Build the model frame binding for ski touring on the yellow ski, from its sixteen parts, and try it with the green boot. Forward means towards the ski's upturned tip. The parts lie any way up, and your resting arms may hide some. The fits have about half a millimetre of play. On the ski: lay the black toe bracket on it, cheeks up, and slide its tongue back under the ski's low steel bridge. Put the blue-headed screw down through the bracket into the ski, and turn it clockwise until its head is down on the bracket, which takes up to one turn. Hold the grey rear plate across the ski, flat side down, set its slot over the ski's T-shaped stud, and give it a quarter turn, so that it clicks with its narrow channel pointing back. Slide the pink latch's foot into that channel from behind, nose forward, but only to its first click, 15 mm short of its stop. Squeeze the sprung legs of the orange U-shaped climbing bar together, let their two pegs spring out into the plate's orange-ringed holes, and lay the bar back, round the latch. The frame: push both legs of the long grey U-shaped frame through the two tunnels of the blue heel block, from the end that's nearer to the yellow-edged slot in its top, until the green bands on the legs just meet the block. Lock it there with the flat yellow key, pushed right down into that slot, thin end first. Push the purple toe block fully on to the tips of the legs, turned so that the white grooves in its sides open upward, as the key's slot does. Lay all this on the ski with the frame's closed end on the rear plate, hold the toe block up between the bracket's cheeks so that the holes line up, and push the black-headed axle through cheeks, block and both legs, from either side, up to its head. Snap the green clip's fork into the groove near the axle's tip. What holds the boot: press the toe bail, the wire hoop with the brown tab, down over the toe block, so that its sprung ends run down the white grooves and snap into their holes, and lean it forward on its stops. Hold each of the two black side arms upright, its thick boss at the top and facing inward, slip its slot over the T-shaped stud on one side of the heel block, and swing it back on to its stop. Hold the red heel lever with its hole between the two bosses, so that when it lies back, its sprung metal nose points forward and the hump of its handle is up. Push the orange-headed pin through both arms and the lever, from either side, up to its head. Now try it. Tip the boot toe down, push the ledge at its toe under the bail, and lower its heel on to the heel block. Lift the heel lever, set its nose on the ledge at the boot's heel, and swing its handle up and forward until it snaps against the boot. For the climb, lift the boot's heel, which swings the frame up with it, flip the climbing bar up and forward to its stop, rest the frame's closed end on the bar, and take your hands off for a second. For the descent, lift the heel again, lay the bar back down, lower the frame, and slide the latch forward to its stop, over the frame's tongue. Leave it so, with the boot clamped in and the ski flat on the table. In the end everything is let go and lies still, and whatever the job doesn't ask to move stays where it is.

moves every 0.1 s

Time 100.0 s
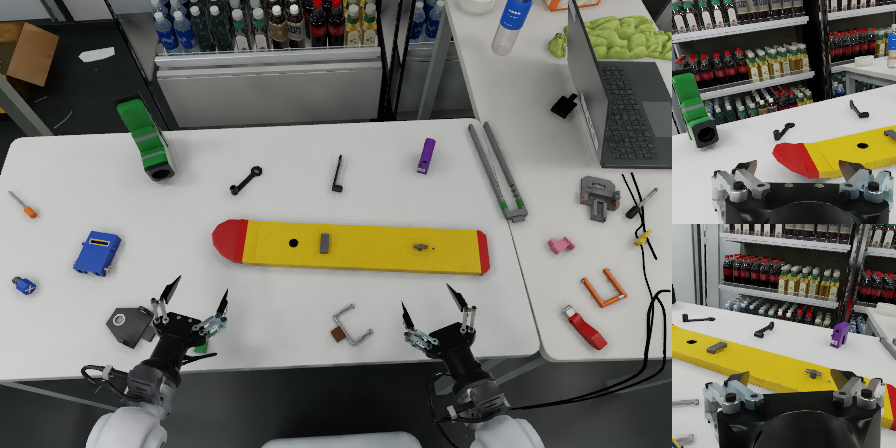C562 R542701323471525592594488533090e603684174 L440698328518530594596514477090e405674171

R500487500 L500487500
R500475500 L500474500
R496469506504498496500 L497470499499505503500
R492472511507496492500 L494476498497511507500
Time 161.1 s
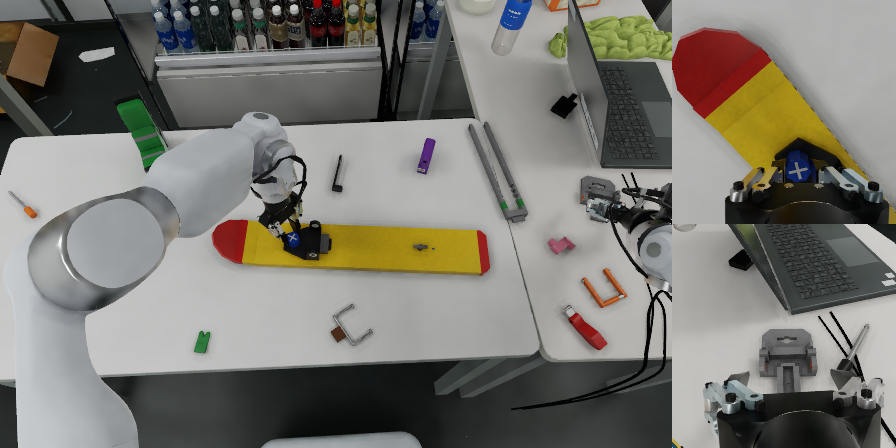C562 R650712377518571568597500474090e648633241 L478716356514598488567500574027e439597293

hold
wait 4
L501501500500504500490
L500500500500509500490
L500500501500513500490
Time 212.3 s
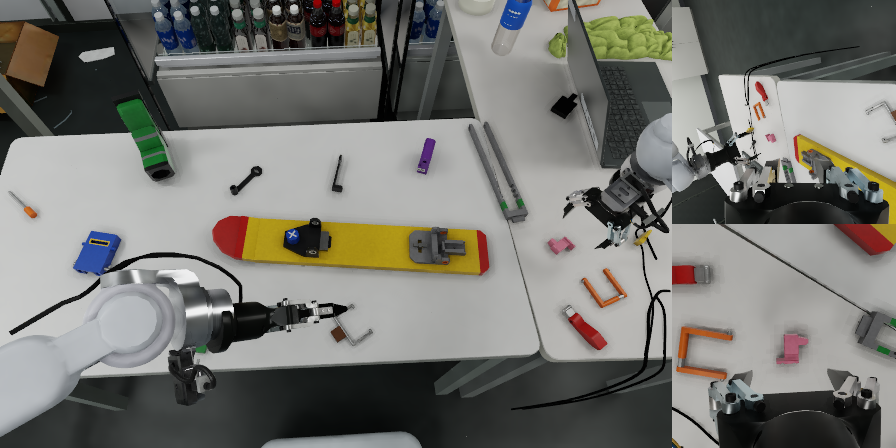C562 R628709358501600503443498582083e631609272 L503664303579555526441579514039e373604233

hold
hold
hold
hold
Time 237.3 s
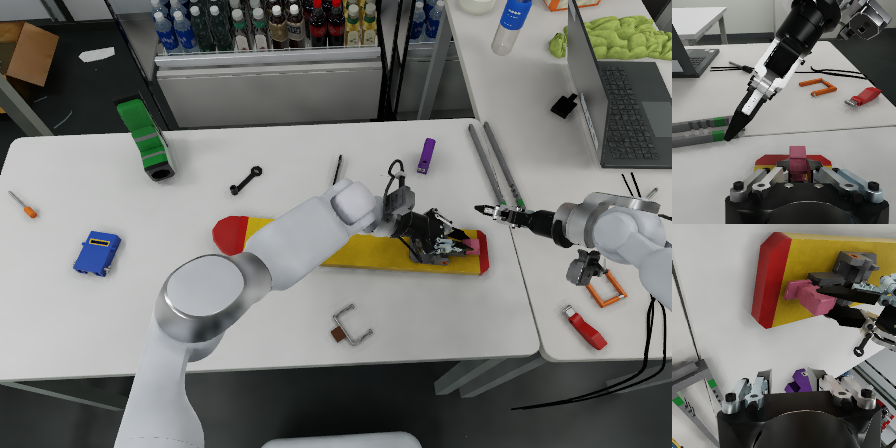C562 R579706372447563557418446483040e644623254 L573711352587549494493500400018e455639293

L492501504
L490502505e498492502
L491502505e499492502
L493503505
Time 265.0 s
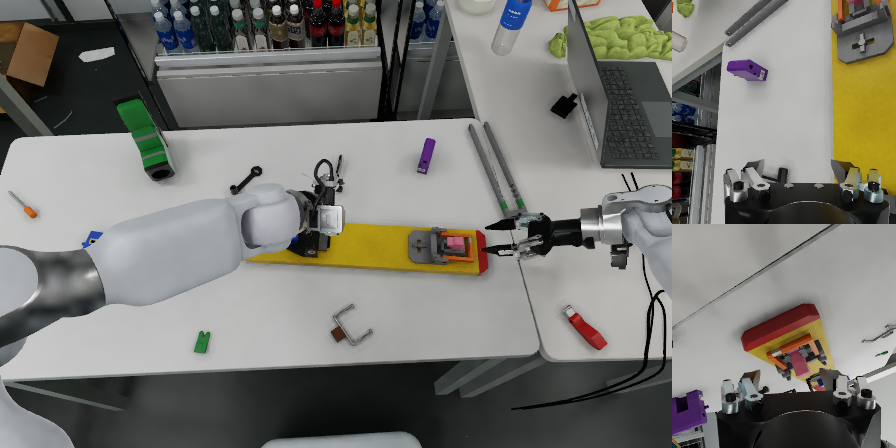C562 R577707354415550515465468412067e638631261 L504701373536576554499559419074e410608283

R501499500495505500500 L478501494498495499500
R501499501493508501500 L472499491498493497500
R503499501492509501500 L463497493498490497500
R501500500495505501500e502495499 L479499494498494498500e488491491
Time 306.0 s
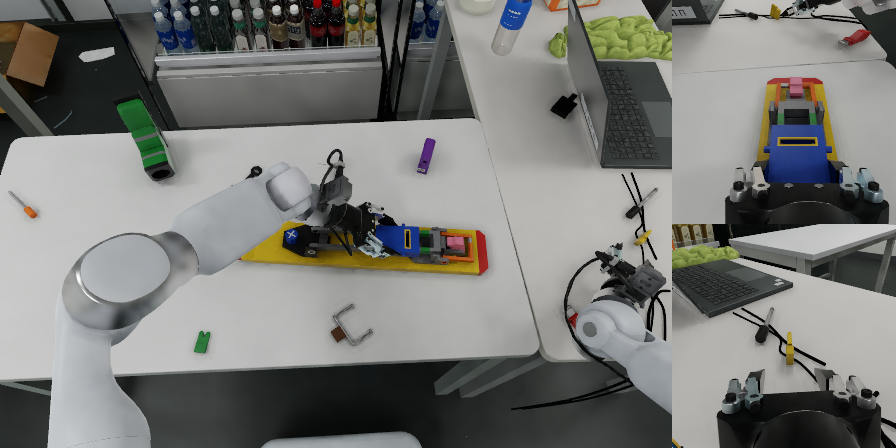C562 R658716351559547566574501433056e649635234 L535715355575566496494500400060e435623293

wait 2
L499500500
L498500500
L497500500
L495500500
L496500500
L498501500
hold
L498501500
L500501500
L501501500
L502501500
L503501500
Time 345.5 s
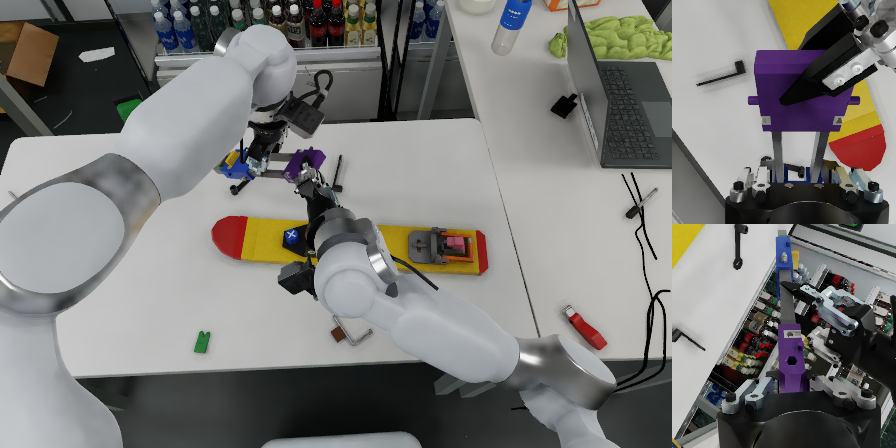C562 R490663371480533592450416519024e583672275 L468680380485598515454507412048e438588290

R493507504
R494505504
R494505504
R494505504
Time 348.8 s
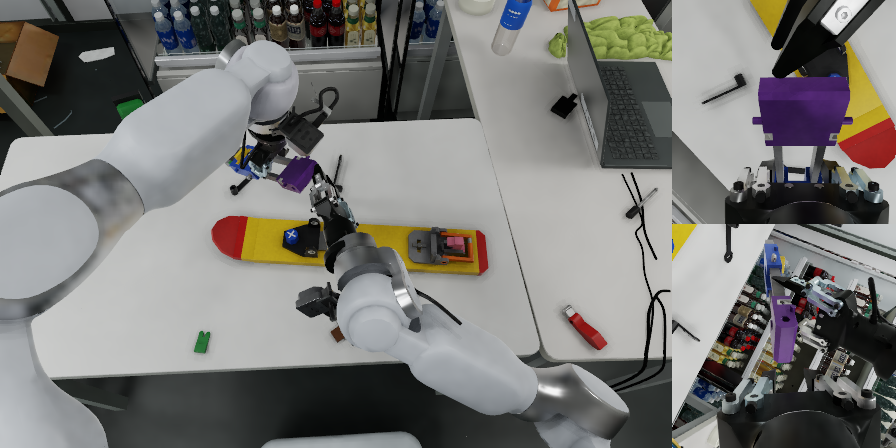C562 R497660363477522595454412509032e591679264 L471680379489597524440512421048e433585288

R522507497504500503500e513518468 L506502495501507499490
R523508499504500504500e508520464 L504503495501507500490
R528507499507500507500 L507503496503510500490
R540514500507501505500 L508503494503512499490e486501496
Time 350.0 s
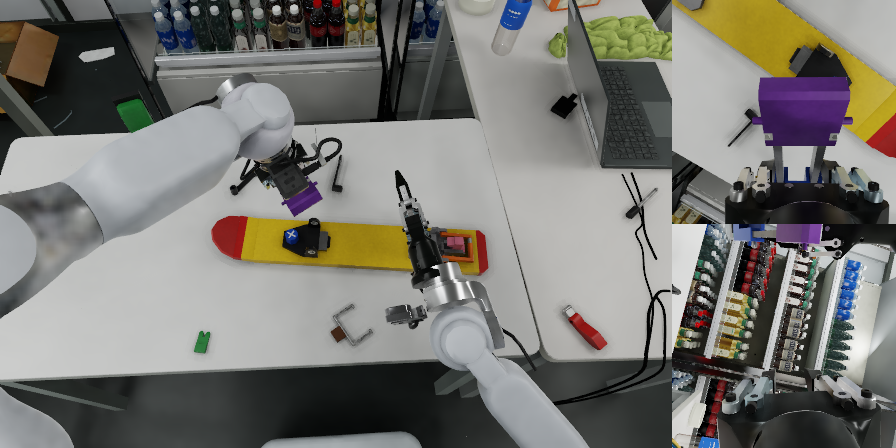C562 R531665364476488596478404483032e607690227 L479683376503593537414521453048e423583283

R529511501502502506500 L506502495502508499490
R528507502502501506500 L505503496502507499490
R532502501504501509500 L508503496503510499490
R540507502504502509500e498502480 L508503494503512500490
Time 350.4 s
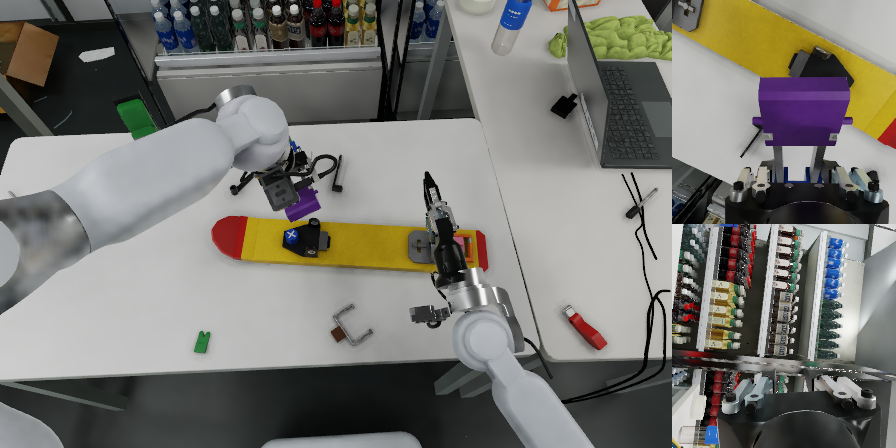C562 R543666365479481596490403478032e608691219 L481684374509591540409523466048e420583282

R526506501502501505500e497503487 L506502495502508500490
R528506502501502507500 L506502496502507499490
R532502501503502510500 L507503496503510499490
R538506502503503511500 L508504494503512499490
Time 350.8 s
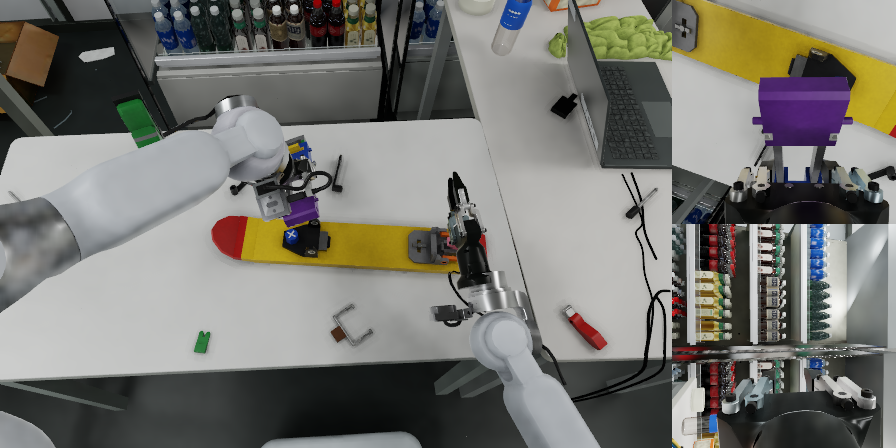C562 R556667365484474595502403474032e607691214 L484685373515589542405525481048e418583281

R525505502501501507500 L506503495501507500490
R525504502500501507500 L505502496502507500490
R532501501501502510500 L508502496503511499490
R538504501501503512500 L509504494503512499490
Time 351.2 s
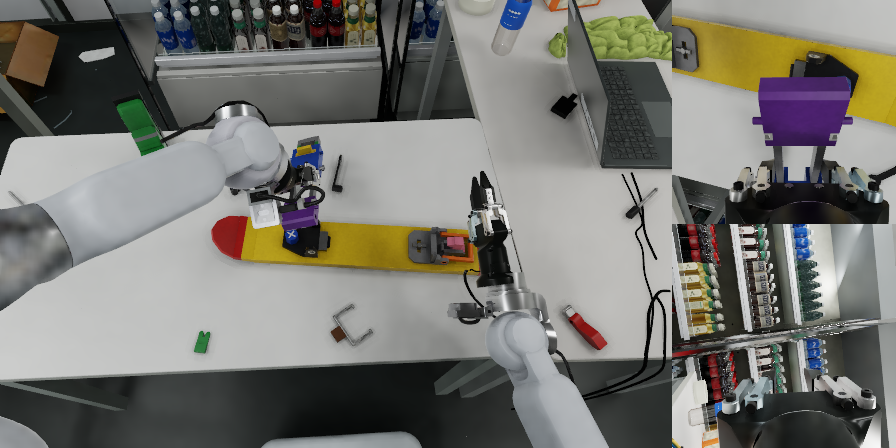C562 R567668366490471595515405473032e606692212 L487685372521588543404526495048e416584280

R537504501500503513500 L508504494503512499490
R538503502500503513500 L510505492503513499490
R534501502500503511500 L508506494503512499490
R535502502499503511500 L509506493503512499490
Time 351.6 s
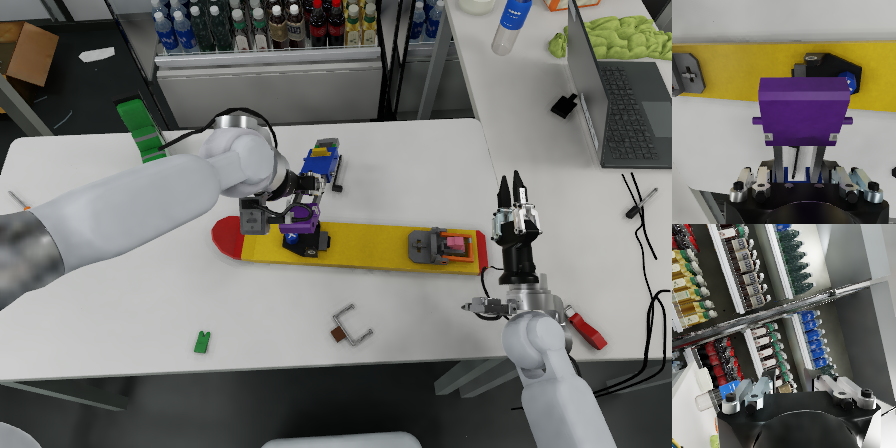C562 R580668367498470595529408472032e604693210 L490686371529585543404527512048e414584279

R536502501498503513500e500500496 L509506493503513499490
R531502501498503511500 L509505493503511499490
R530502501498503512500 L508505494503512499490
R534503501497504514500 L510505493504514499490
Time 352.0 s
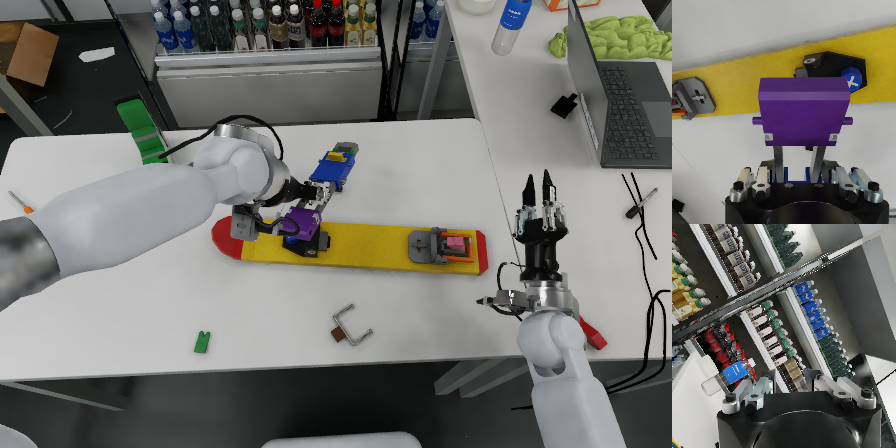C562 R595669368508475596547416474032e603693209 L494687368539582542410526534048e413586279

R527503500497503510500 L507505495503510499490
R527502500497504511500 L508505495503511499490e503499502
R533502501497505514500 L511505494504515499490e505499503
R524500501498503510500 L507504496503510500490
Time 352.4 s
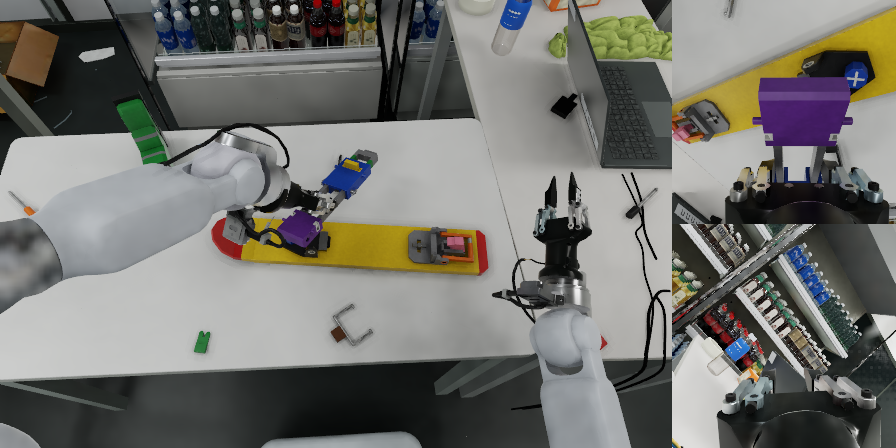C562 R606672369517482597558423475032e600694208 L498689366547580538417525551048e413586279

R525500501497504510500 L507503498503511499490
R531503501496505515500 L511504495504516499490
R522498501498504510500 L507504497503509499490
R522499501498505509500 L508504497503510499490
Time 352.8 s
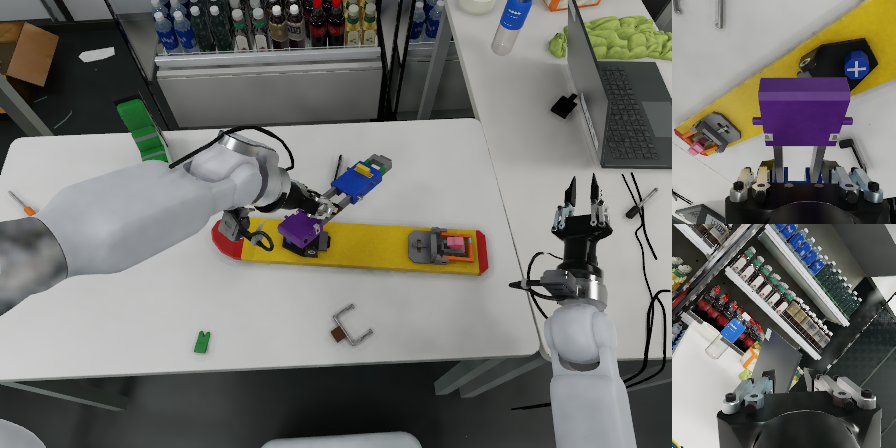C562 R617674369526491596569432475032e598695210 L501690364554577533429522567048e414587280

R528504502496506514500 L512505494505516499490
R534505502495507516500 L512506494505517499490
R533504502495508516500 L511506494505517499490
R531506501495508515500 L512506495505518499490
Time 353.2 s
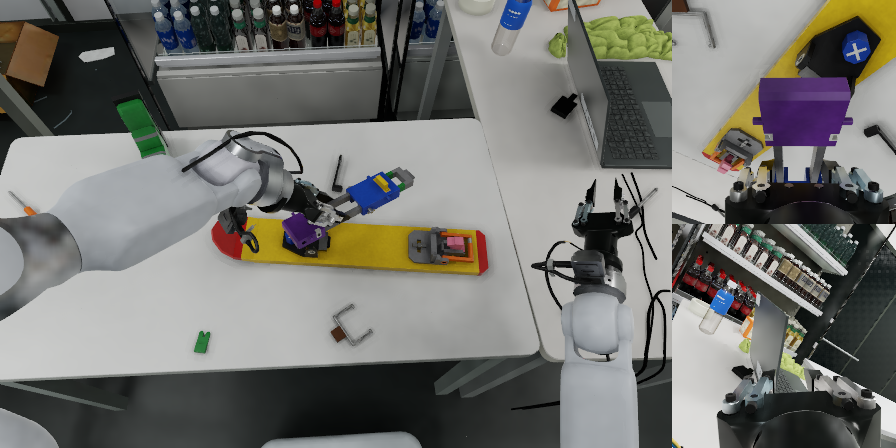C562 R630678370536508593580447473032e594696215 L506692361562575523449516584048e417589282

R529507502495508515500e495501520 L512506494505518499490
R529510502495509515500 L512506495505517499490
R527512502495510515500 L511506495505517499490
R524515502494510515500 L511507495505518498490
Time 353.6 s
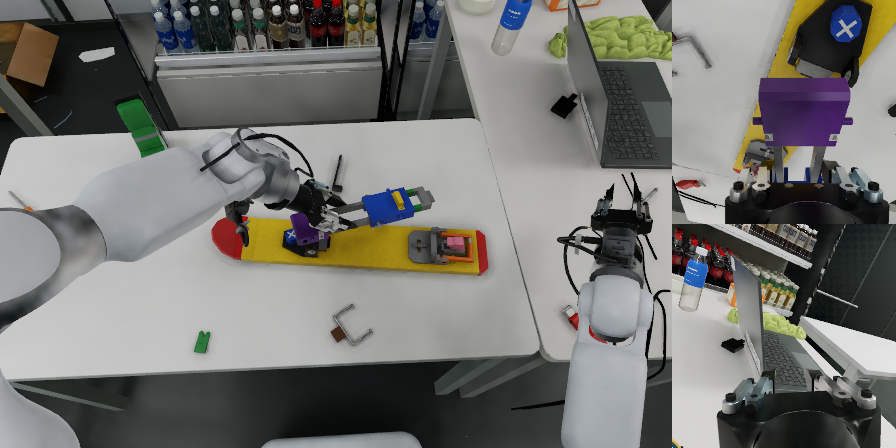C562 R640683370544523587586461467032e591697223 L510693358567573513471510595048e421592285

R523515503495510515500 L511507495505518498490
R521517503495511515500 L511507496506517499490
R518521503496512517500 L512507496506517499490
R518522503499510516500 L509513497504514499490
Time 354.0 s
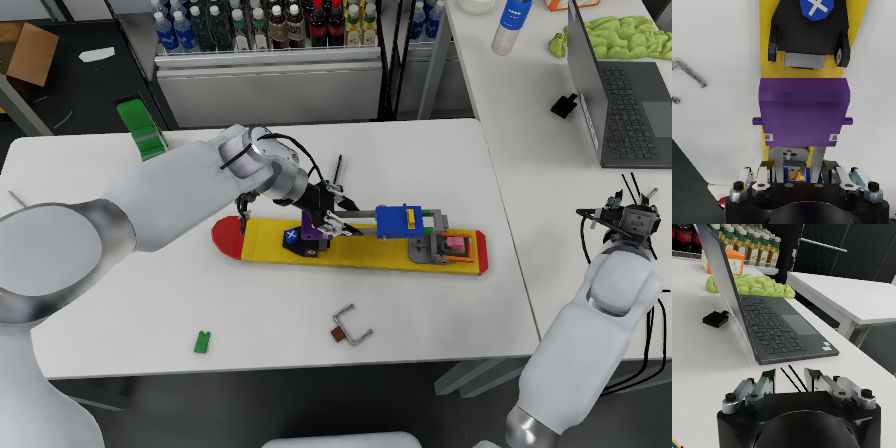C562 R649691372551541576586476455032e563694246 L515696356570571499500501600048e427596289

R512512502501505508500 L504511500502506499490
R505506500 L501505501
hold
hold
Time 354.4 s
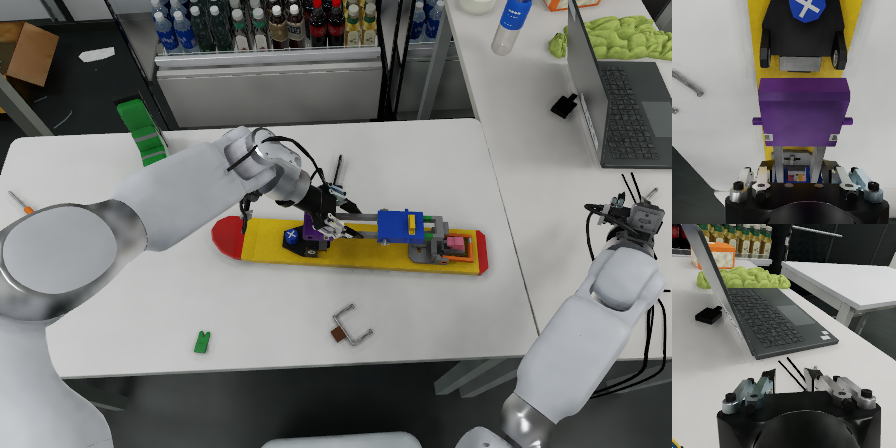C562 R651694372551543574586480453032e560692249 L515699356571571497503501600048e429598290

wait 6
R499500502505501501500 L502498499500502500490
R497501504509501502500 L503496498500503500490
R494508504512501504500 L503505499
R493508506515502505500 L501514499
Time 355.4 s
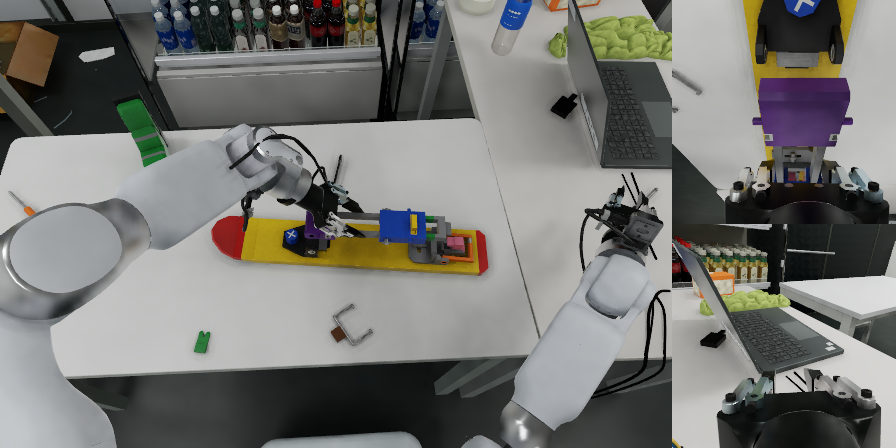C562 R650692375551532580585493448032e560694246 L516699356571570496505500600048e430599291

R492510507515503507500 L500516498
R490511508514504509500e505506486 L499513498
R494511510512504511500e505502496 L500506500
R498512513509504513500 L500503500e496507500
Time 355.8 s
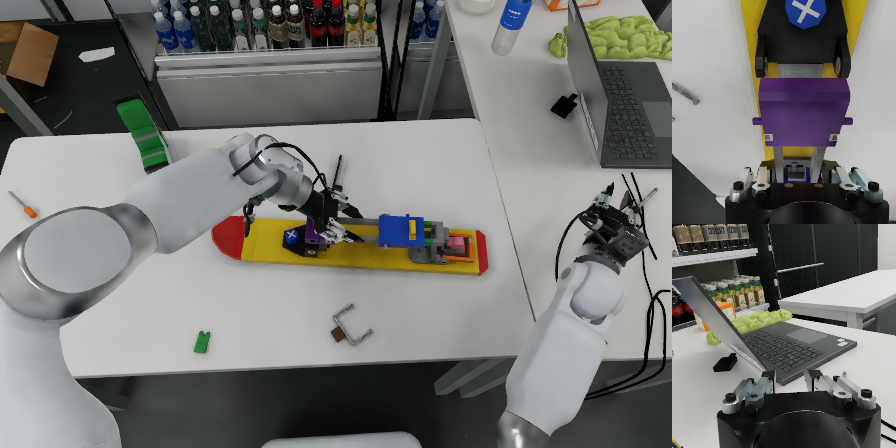C562 R647696378552524582581517444032e562695243 L516703355571571496506500600048e430602291

R510509507505505515500 Le495507500
R517507502501505517500e511495514
R521509495495505516500e519496512
R518510493490503514500
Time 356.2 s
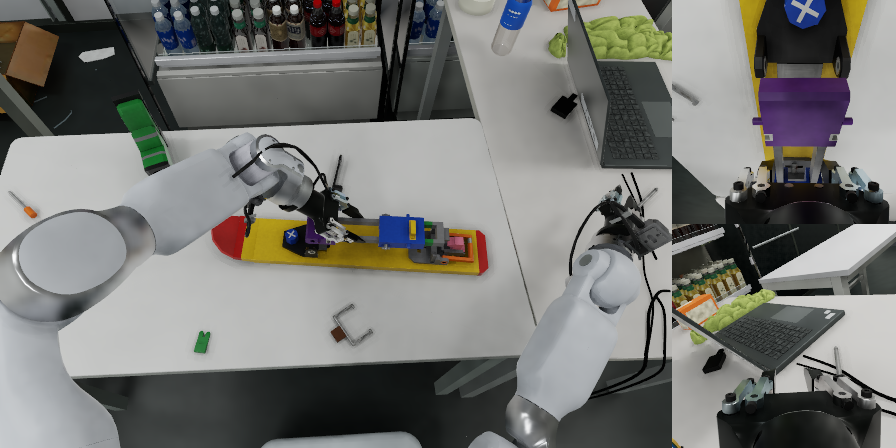C562 R652701379550539577571533438032e567693248 L517703355571570496506500600048e429604291

R514510494486503511500
R516509493484503507500e589498481
R513511493482500502500e613488472
R509521490478499501500e600478480
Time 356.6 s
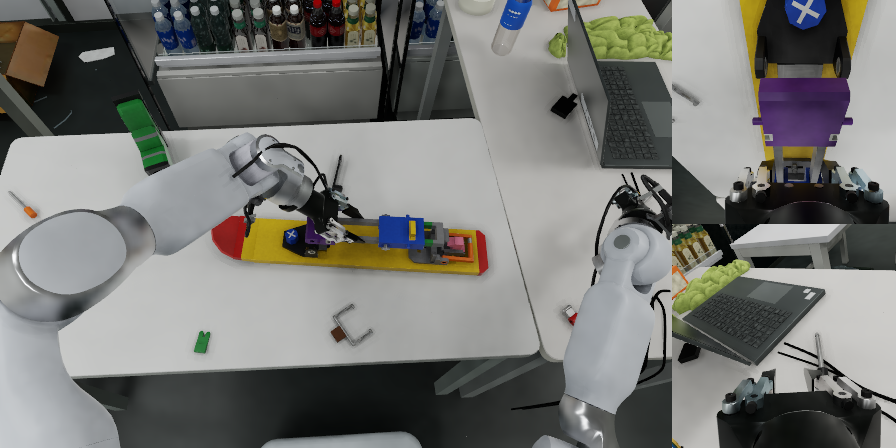C562 R658704377547558566564529429032e590690247 L516703355571571496506500600048e429604291

R506519490481499500500e566478492 Le496505499
R507512493486500497500e540480500 Le495506499
R504508497489500498500
R505506497490500498500
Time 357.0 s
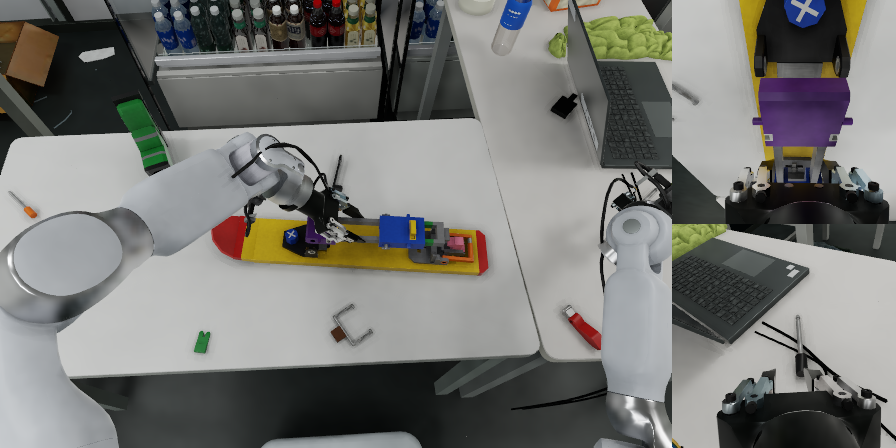C562 R660709374548570553564513424032e608682247 L517703355571570496506500600048e428605291

R505504497492500499500e521483506
R506504497492500498500e520483505
R508504497492501497500
R504504498493500498500
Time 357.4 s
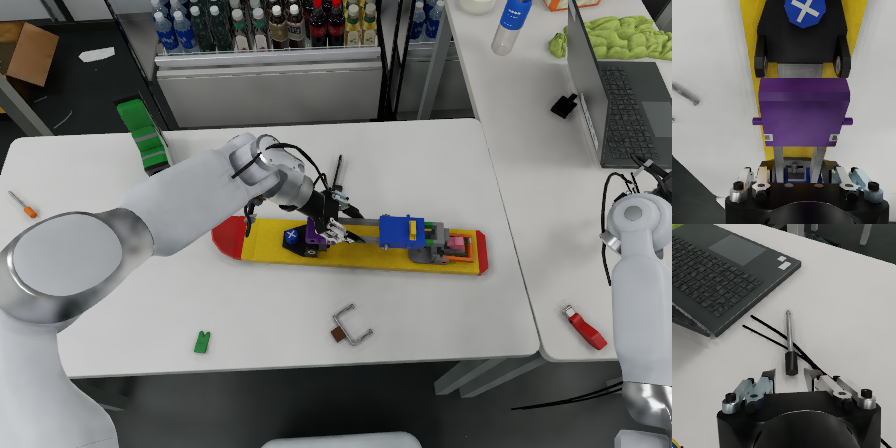C562 R662711373550574545564503423032e614677250 L517703355571571496506500600048e428605291

R502503499496500499500e510490504
R503500499
hold
hold
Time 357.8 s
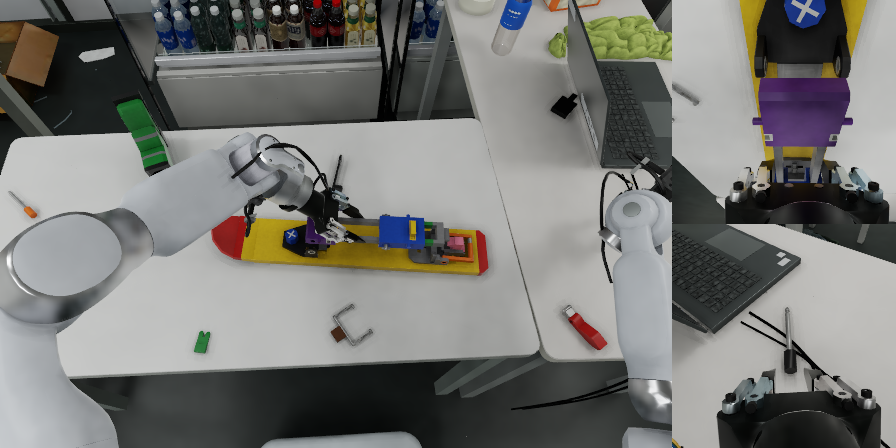C562 R662712373551575543564501423032e616675251 L517703355571571496506500600048e428605291

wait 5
L498504500
L497507500501501500490
L497509500
L499505500
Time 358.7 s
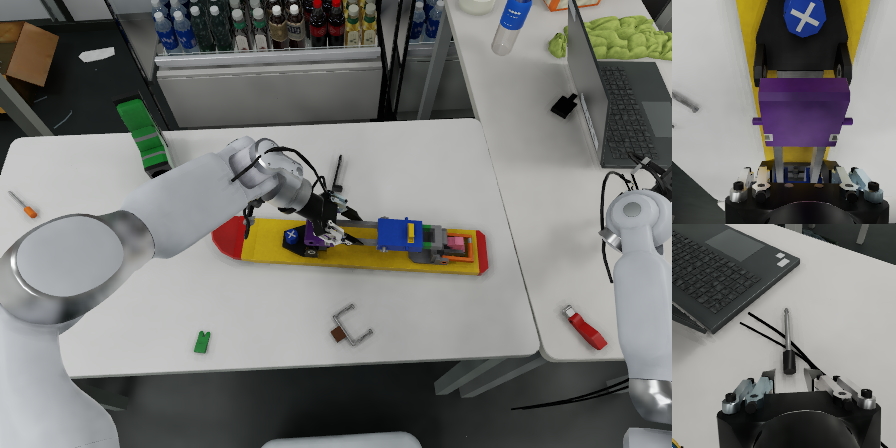C562 R662712373551575543564501423032e616675251 L516706355571570495507500600048e428606291

L499505501
L500506501
L500508501
L501508500
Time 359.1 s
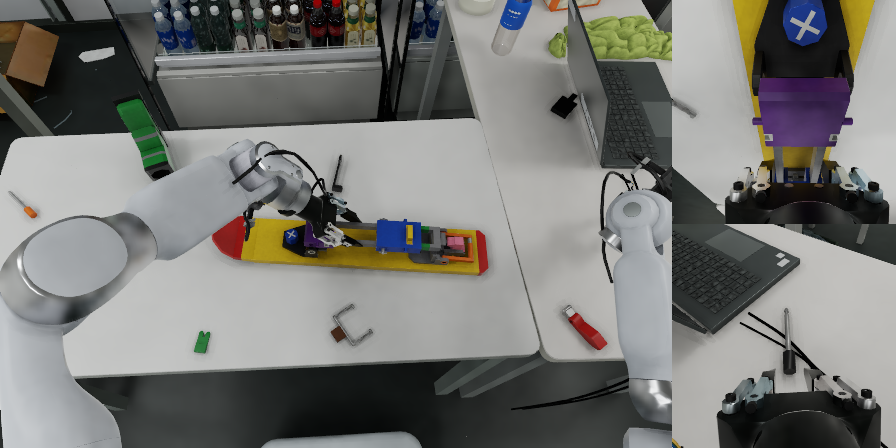C562 R662712373551575543564501423032e616675251 L516708355571570495507500600048e428608291

L500504500
Le498505500
Le498504500
hold
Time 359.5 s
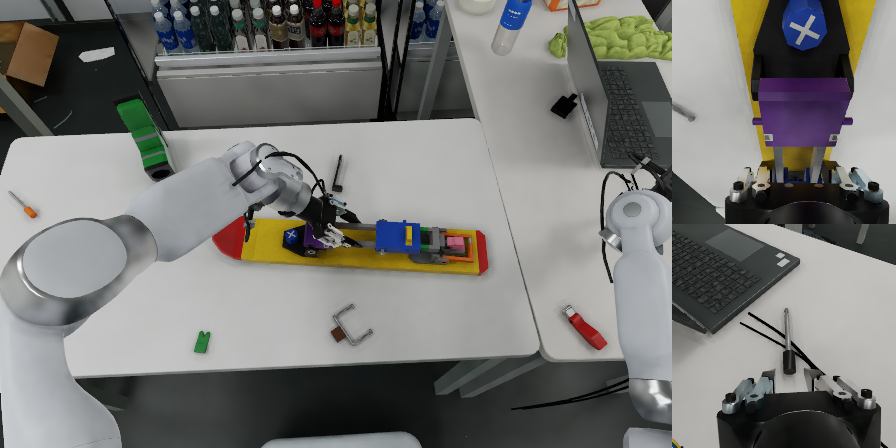C562 R662712373551575543564501423032e616675251 L515709355571571496507500600048e428609291

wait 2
L501503500
L501506500
L500508500
L500508500
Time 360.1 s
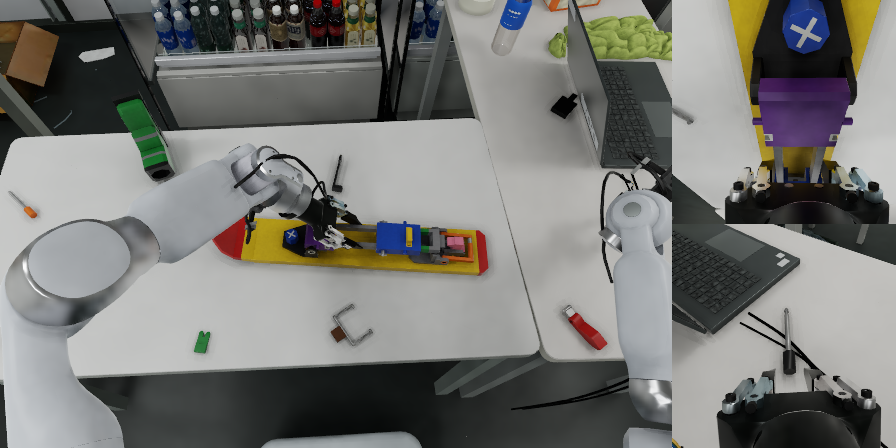C562 R662712373551575543564501423032e616675251 L516710355571570496507500600048e428610291

L500509500
L500506500
L499503500
hold
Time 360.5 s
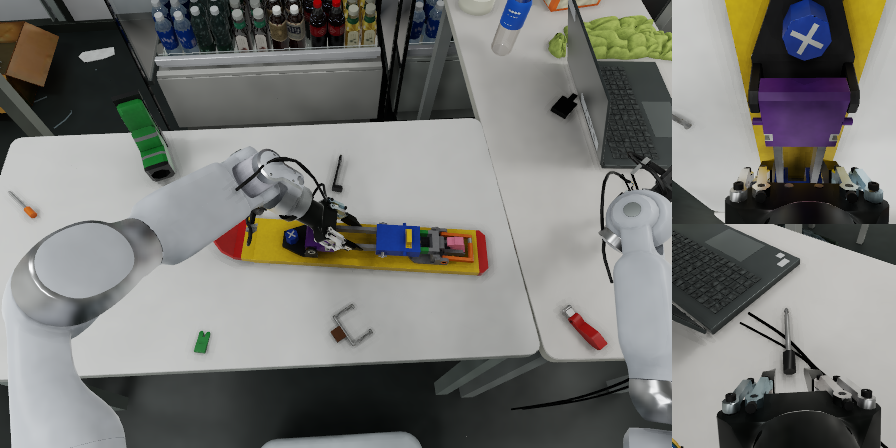C562 R662712373551575543564501423032e616675251 L516712355571570496506500600048e429611292

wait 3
R504505503
R507510505
R510514506
R510514506e515484504
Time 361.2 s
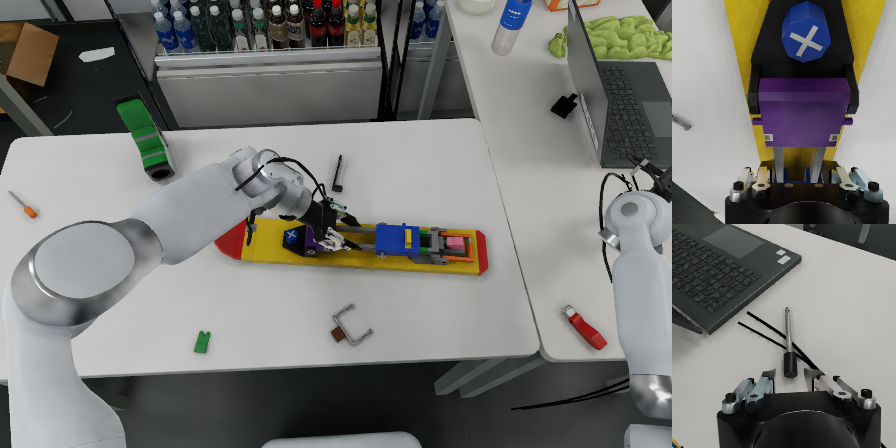C562 R664716375550575543564502423032e617673252 L516712355571571496507500600048e429611292

R509512505e517482503
R509506503
R504506504
R504506504
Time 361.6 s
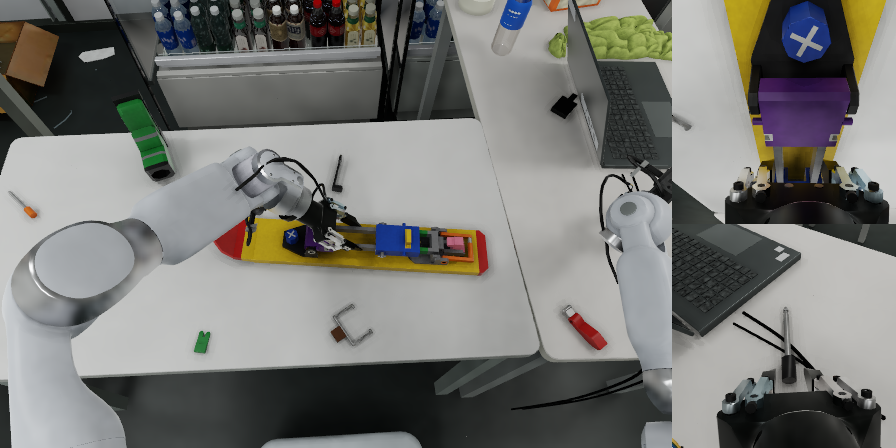C562 R667719376551575543564501423032e621669253 L516712355571571496507500600048e429611292

R504506504e509488504
R502506504e510487504
R505502502
R503503502
